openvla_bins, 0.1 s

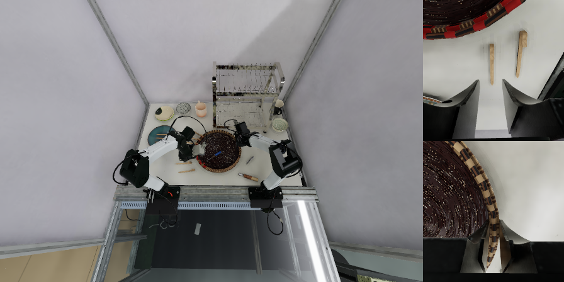R 192 20 1062, -6 -2 100, 98 -20 6, 14. L -163 109 976, 22 49 84, 8 85 -52, 34. Camera 979, -2 -50 -87

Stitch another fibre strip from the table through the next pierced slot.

128 128 128 128 128 128 0 127 129 129 128 128 128 97
